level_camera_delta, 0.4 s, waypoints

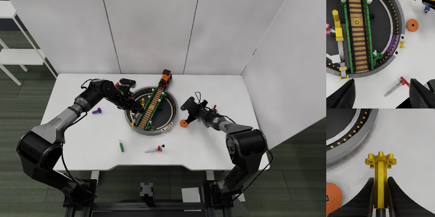R 171 857 501, -19 75 63, 67 -38 64, 14. L -101 718 416, 44 89 14, 83 -34 -44, 60. Camera 939, 2 86 51, 100 -3 0

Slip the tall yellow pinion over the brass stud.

R475492437493456461486 L504502497497502499499
